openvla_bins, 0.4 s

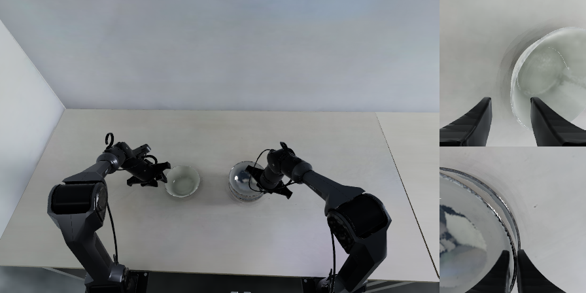R 153 150 913, -7 52 85, 82 52 -25, 6. L -215 126 953, 39 47 79, 90 -40 -20, 33. Camera 936, -1 -56 -83

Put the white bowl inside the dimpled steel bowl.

128 129 127 128 128 128 0 131 132 135 128 128 128 83
